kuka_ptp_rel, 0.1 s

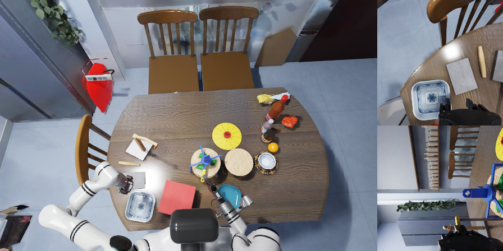R joints -39 95 -143 -119 14 -23 78, 272 -78 277, 86 51 -2, -1 -1 -100, 8. L joints -34 -62 112 107 100 94 62, 270 295 170, 0 0 -100, 94 -33 0, 42. Camera 71 -10 1302, 42 -1 -91, -5 -100 -2

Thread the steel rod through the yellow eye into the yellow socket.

R: PTP_REL {A1 0.18, A2 -0.02, A3 -0.08, A4 0.86, A5 -0.04, A6 -0.78, A7 0.14}
R: GRIP(0.0)
L: GRIP(42.0)
